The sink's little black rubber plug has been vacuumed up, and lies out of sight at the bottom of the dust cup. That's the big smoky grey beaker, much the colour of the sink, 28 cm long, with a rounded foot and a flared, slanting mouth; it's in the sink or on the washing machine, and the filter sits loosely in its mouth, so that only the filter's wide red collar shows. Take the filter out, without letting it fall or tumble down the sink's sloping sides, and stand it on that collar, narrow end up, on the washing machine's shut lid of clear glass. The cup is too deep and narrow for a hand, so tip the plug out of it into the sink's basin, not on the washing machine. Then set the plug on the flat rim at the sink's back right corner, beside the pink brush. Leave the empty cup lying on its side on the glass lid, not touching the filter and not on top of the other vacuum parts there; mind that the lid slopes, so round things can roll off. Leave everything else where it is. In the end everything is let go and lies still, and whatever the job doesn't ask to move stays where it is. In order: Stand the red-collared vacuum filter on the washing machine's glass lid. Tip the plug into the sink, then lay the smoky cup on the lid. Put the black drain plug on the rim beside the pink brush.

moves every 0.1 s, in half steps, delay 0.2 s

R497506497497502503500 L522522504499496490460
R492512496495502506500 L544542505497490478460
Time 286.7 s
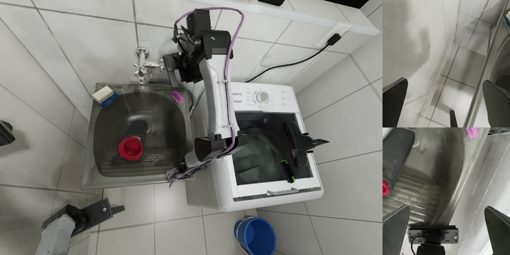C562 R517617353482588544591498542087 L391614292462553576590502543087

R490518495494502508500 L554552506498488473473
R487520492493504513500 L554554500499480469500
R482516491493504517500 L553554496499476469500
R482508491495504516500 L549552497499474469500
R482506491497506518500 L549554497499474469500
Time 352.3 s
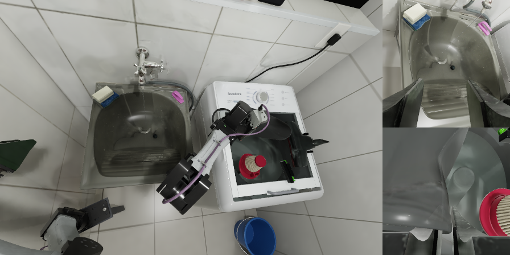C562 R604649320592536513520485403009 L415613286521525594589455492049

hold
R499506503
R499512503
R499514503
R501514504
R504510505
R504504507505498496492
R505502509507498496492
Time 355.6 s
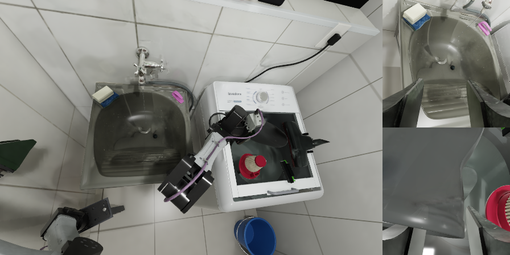C562 R602654321593532515520488403044 L415613286521525594589455492049

R442490495490494507500
R437504507483484512500
R439504513482480510500
R436504516484478509500
R432510517482476510500
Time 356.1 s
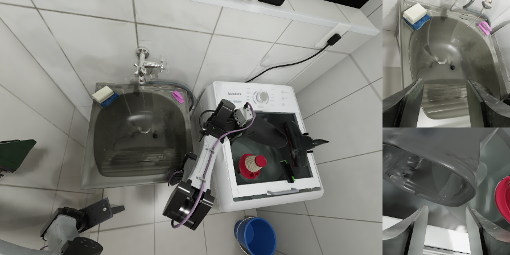C562 R590650325591535524530487406044 L415613286521525594589455492049

R443510513483480507500
R441514512482478508500
R439520513479478507500
R443518512481478506500
R441526512479478507500
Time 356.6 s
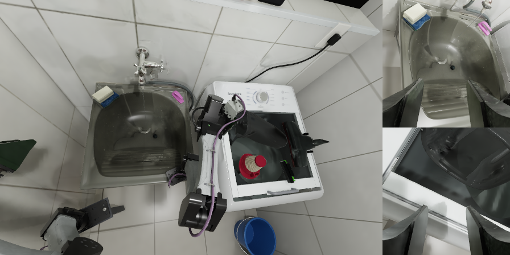C562 R577651332583541539549483414044 L415613286521525594589455492049

R439532513479478507500
R441528512481478506500
R439532513481478506500
R437536511479476507500
R437536513481476506500
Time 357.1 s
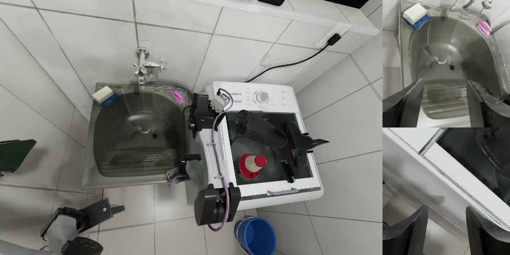C562 R563656339571549550566478428044 L415613286521525594589455492049

R435542512480474508500
R430546511480472508500
R430548511480472510500
R428552512480472510500
R426556513480472510500
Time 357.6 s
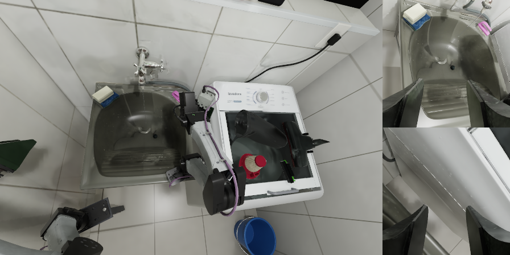C562 R552663343561556556577472443044 L415613286521525594589455492049

R424556513483472512500
R424560511483472512500
R424564511483474514500
R425570507481472512500
R425574502479472513500
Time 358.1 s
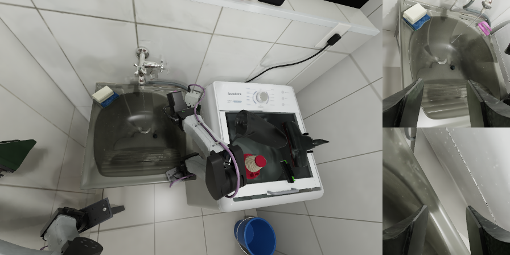C562 R538672346547565559588471462044 L415613286521525594589455492049

R425576500479472513500
R425578496479470513500
R449560491484478509500
R450560488483476507500
R446566489482474508500
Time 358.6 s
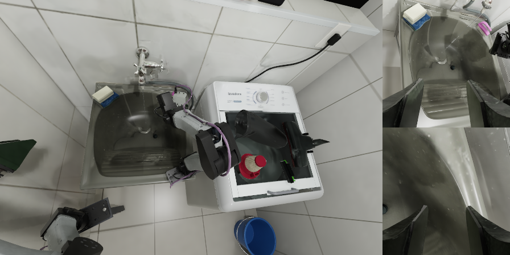C562 R523685350531575559595476480044 L415613286521525594589455492049

R435580487477468507500
R453564483481474506500
R450562482482474508500
R448568483482472508500
R438584477478468509500
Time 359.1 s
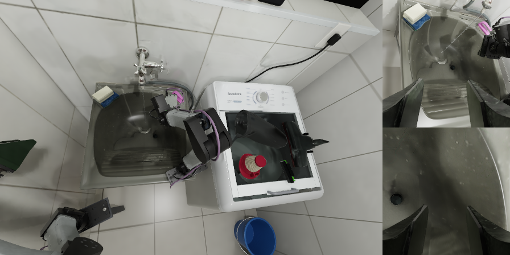C562 R514695351520580557598481493044 L415613286521525594589455492049

R453566477481474506500
R452562479482474510500
R447564479483472512500
R444576476480468510500
R452562475482472510500
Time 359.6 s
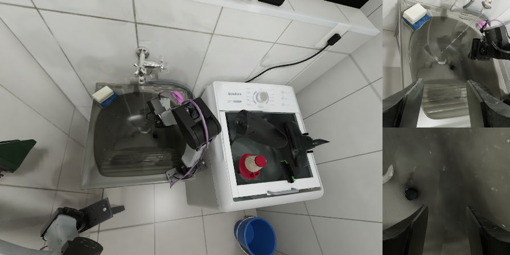C562 R506705350509585552599486506044 L415613286521525594589455492049

R456550480487476510500
R457542484488478510500
R461544481488478508500
R467540481488480508500
R471532482490482507500
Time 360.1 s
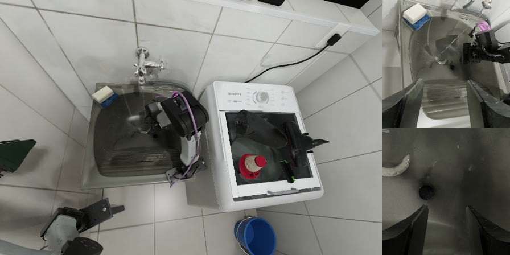C562 R499717347498589545598493520044 L415613286521525594589455492049

R474528483491484505500
R478526482490486503500
R479528481490486503500
R481526481490486503500
R483528478488486502500
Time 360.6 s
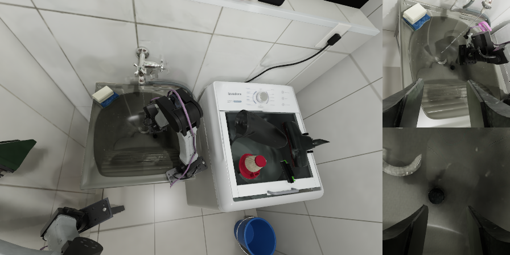C562 R495720347493590544597496524044 L415613286521525594589455492049

R485522479490488501500
R490518480492490500500
R493514479491490499500
R495514478491492499500
R497516478491492497500
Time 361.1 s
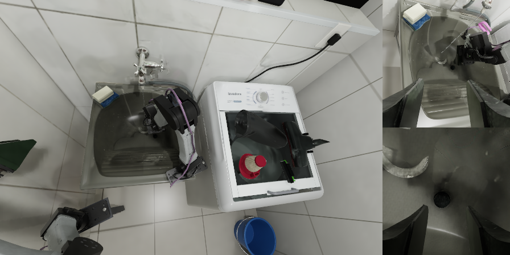C562 R493722347490590543596499527044 L415613286521525594589455492049

R497516478491492497500
R498512480491492499500
R502508485493496498500
R503504491
R506504492
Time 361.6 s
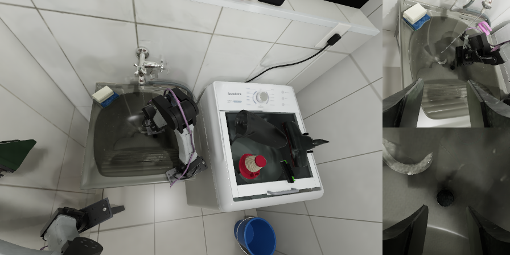C562 R492723346488591541596499530044 L415613286521525594589455492049

R506504492
R506504494
R505502494
R503502497
hold
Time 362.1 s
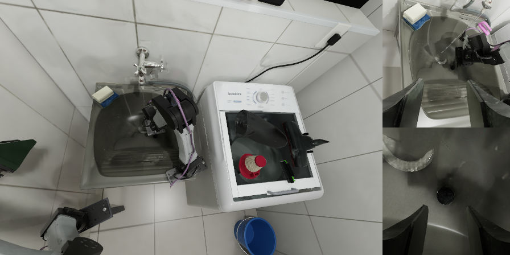C562 R493724345489591539595499530044 L415613286521525594589455492049

hold
hold
R500506500500500500494
R500512500500500500494
R500514500502500499495
R495512506
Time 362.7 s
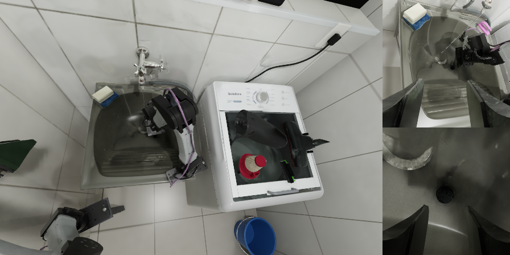C562 R493725344489592538595499530041 L415613286521525594589455492049

R491510511506500505500
R490510514506500506500
R488510514508500506500
R488510516508500506500
R488508516508500506500
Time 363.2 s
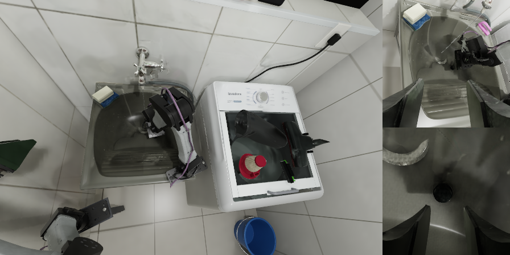C562 R494728342491593536595498531039 L415613286521525594589455492049

R488510516508500506500
R488510516508500506500
R488508516508502506500
R488508516508500506500
R487510519508500506500
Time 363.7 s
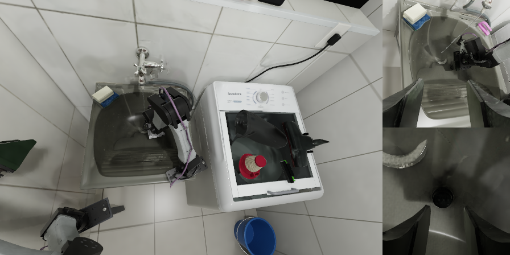C562 R494732342491593536595498531039 L415613286521525594589455492049

R486508517508500506500
R486510517508500506500
R486508517508500506500
R485508519508502506500
R486510517508502506500
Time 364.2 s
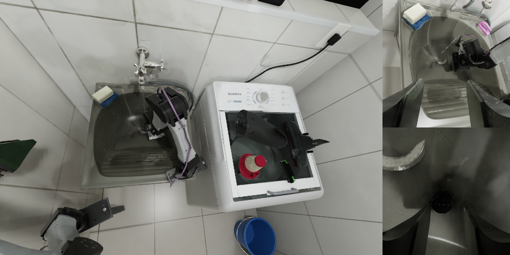C562 R494735342491593536595498531039 L415613286521525594589455492049

R484512517508502506500
R500500500500500500500
R500500500
R500498500
hold
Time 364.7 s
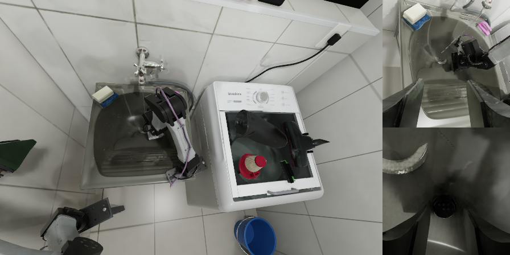C562 R494736342491593537595497531039 L415613286521525594589455492049

hold
R501496502
R501496502
R501496502
R499496503
R499496503
R499496503
R499496503
R499496503
R499496503
R499496503
R499496503
R499496503
R501496502
R499496503
R499496503
R499496503
R497496505
R497498505
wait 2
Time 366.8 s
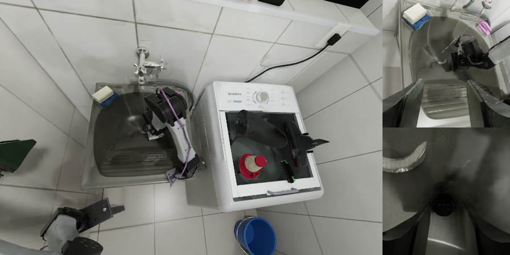C562 R494735342491593536595497531039 L415613286521525594589455492049

hold
R497500503
R491502505
R491502505
R493502504
R497502499
R499504496
R499504496
R499504496
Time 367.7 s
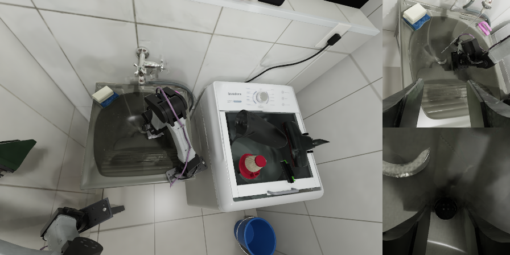C562 R493735343490592537595497531039 L415613286521525594589455492049

R499504496
R499504496
R499504496
R499504496
R501504496
R501504496
R503504497
R503504497
R503504497
R503504497
R503504497
R503504497
R503504497
R503504497
R503504497
R501502497
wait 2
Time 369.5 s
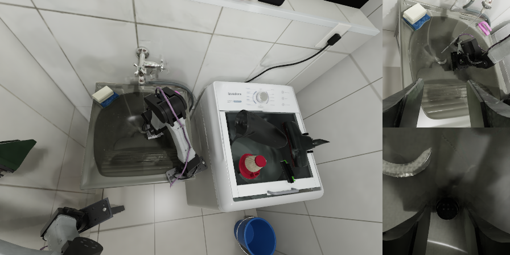C562 R493735343490593536595497531039 L415613286521525594589455492049

hold
R500500500500500500475
R500500500500500500475
R500500500500500500484
R502500499500500500490
R500500500500500500490
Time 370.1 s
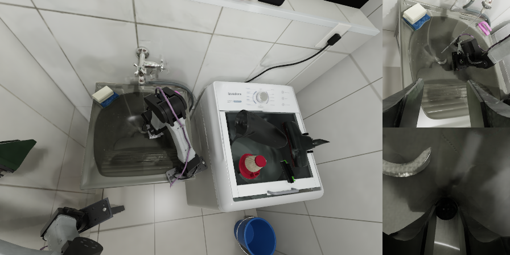C562 R493735343490593536595497531024 L415613286521525594589455492049

R500500500500500500490
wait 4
R506458505501506502490
R511416507501510504490
R521382527503524510490
R529366545507536515490
R547376550505546515490
R557386541500548513490
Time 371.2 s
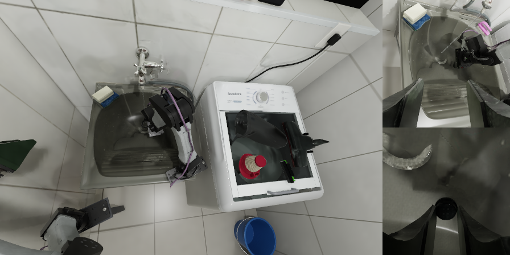C562 R493724345490592538596500526024 L415613286521525594589455492049

R555382542502548512490
R549372550505548515490
R550368552507550515490
R553370550507550515490
R557378547505550515490
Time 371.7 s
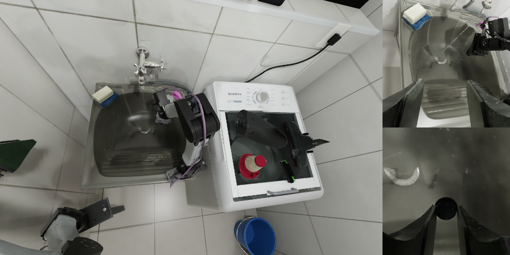C562 R503702355495590543600508496024 L415613286521525594589455492049

R559382547505548515490
R559386549505548517490
R560390552507548517490
R560400557507550517490
R559408561509550516490
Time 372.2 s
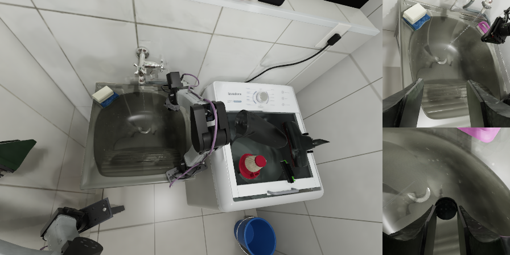C562 R513682367502589546593516466024 L415613286521525594589455492049

R556430566507548517490
R557454568505548515490
R543480550500536513490
R539502551499532511490
R536510556501530510490
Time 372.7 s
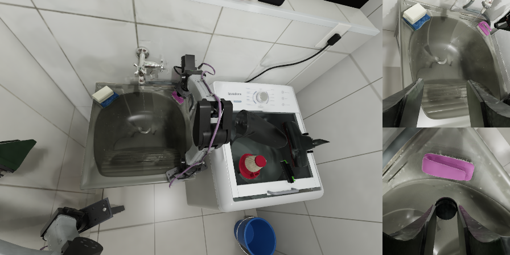C562 R523669380508587549576526441024 L415613286521525594589455492049

R538514568503532510490
R530518562506524506490
R519514553508516504490
R512510546511510503490
R511504549513508502490
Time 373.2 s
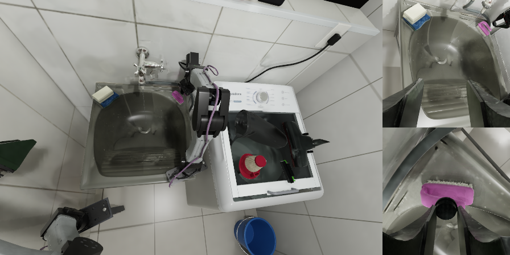C562 R528676388512590541564525428024 L415613286521525594589455492049

R513498548515506502490
R515494548515506502490
R514492546517506501490
R514494544515506502490
R513494542515506502490
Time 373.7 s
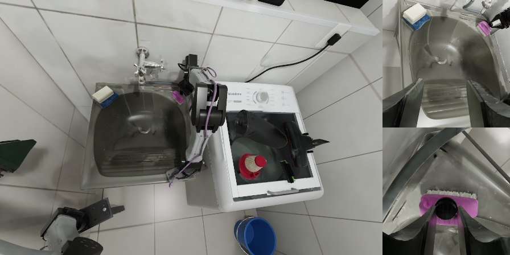C562 R528680390512590541563525426024 L415613286521525594589455492049

R515494541513504500490
R514490538513504500490
R513484536515504500490
R515480533515504500490
R514480531515504500490
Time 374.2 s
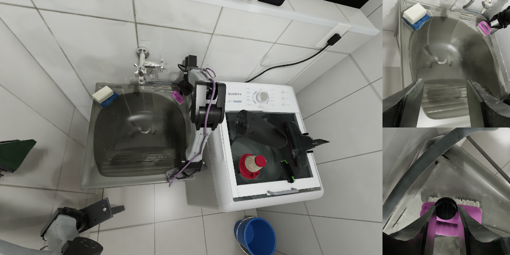C562 R528683392512590541562525426024 L415613286521525594589455492049

R513480529513504500490
R513480529513504500490
R512482526511504501490
R508486518508502500490
R504492511
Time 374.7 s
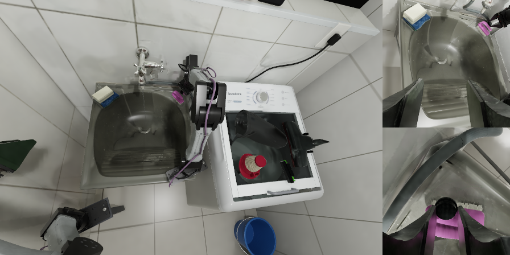C562 R529682394512589544561528426024 L415613286521525594589455492049

R501496504
hold
hold
hold
hold
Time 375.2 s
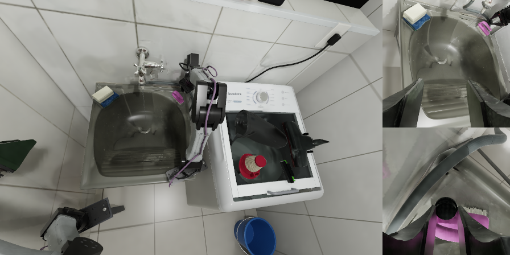C562 R530681396512588546561530427024 L415613286521525594589455492049

R501506497
R501512497
R501516497
R501522496
R501528491
R502534487
R501540483
R502544480494500500490
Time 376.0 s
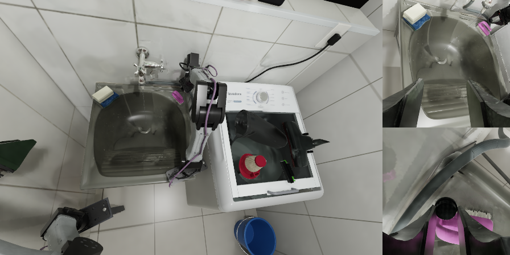C562 R530680398512586549561532428024 L415613286521525594589455492049

R502542480494500500490
R502542480494500500490
R501540483494500500490
R501540483494500500490
R501542483494500500490
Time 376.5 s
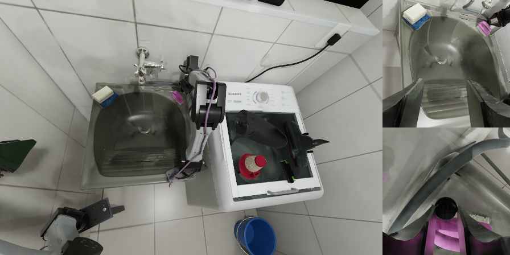C562 R530683398512586549561533428024 L415613286521525594589455492049

R502542480494500500490
R502540480494500500490
R502540480494500500490
R502542480494500500490
R502540480494500500490
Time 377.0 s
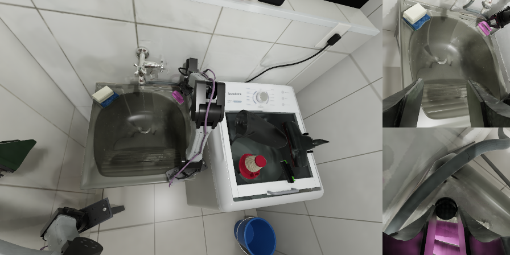C562 R530686398512586549561533428024 L415613286521525594589455492049

R502542480492500500490
R502542480494500500490
R500540481494500500490
R500540479494500500490
R500540481494500500490
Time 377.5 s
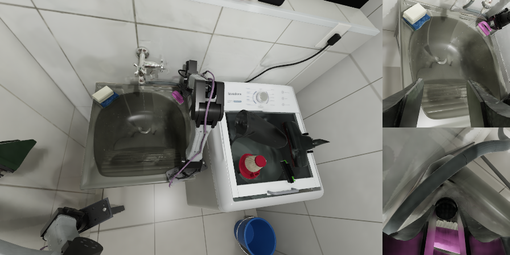C562 R530690397512586549561533428024 L415613286521525594589455492049

R500540479494500500490
R502536479492500500490
R500530479492500500490
R500526481494500500490
R500524481494500500490
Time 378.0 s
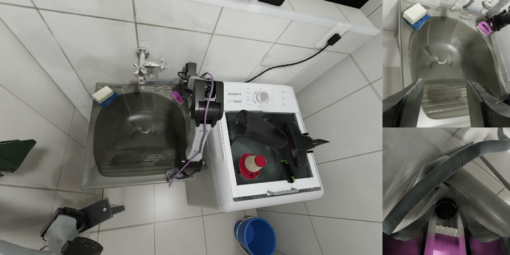C562 R530692397512586549561533428024 L415613286521525594589455492049

R500526481494500500490
R500500500500500500490
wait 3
R500500500500500500514
R500500500500500500511
R500502500500500500508
R501504496
R501504496
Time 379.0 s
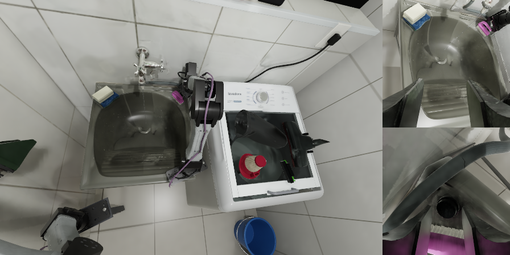C562 R530692398512586550561533428035 L415613286521525594589455492049

R501504496
R501504496
R501502496
R503462489
R507422483
R508390460
R510360445
R508352426506500500500
R507368410
R506394391
